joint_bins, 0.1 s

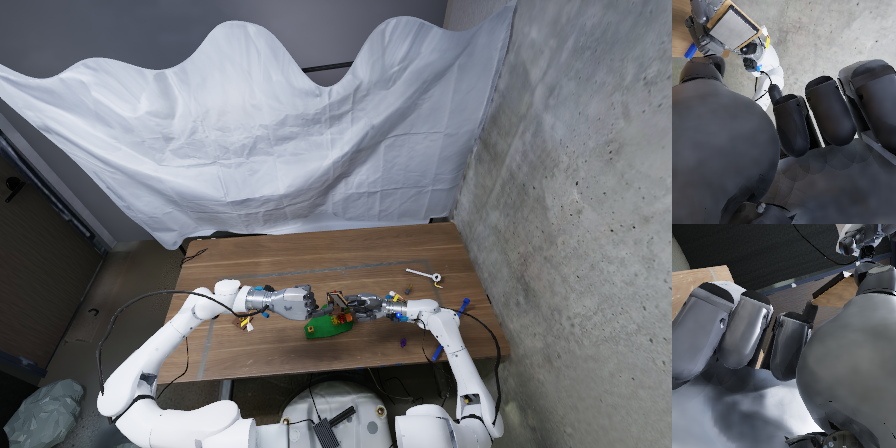R joints -56 -43 5 -116 68 -52 41, 398 -70 350, -49 78 38, -39 -59 71, 43, tips -73 -140 221, -73 -195 222, -31 -144 124, -10 -148 121, 4 -149 111. L joints -1 76 45 -126 67 -39 47, 371 7 424, 47 -69 -55, -31 -72 62, 49, tips -57 132 228, -55 193 229, -23 143 133, -4 147 129, 11 154 118. Camera -90 -40 1311, 67 -1 -75, -6 -100 -3

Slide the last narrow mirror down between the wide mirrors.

127 130 128 128 131 126 127 0 128 128 128 128 128 128 128 128 128 128 128 128 128 128 128 130 127 125 128 128 127 128 131 128 128 128 128 128 128 128 128 128 128 128 128 128 128 128
